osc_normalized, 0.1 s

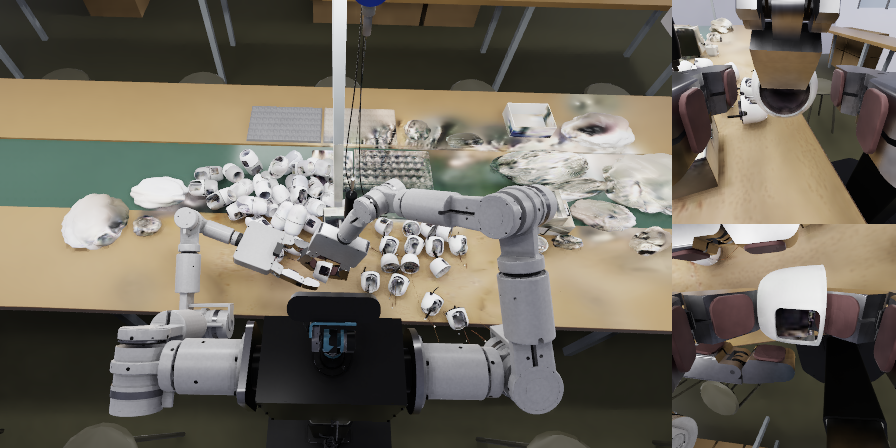R 386 43 173, 8 25 -96, -29 -92 -26, 14. L 384 40 182, -26 -95 -20, -96 26 0, 102. Camera -190 8 1415, 52 -1 -85, 2 -100 2

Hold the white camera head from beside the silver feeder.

[0.006, 0.023, 0.009, 0.005, 0.001, -0.001, 0.93, -0.001, -0.001, 0.003, 0.000, 0.000, 0.000, -0.13]
